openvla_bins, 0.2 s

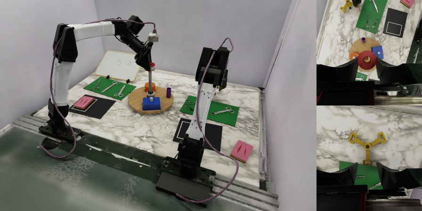R 314 -104 1144, 15 26 95, 97 16 -20, 66. L -42 -202 1026, 75 58 31, -9 56 -82, 56. Camera 673, 0 -80 -59

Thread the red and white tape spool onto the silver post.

128 128 128 128 128 128 193 128 128 128 127 127 128 44
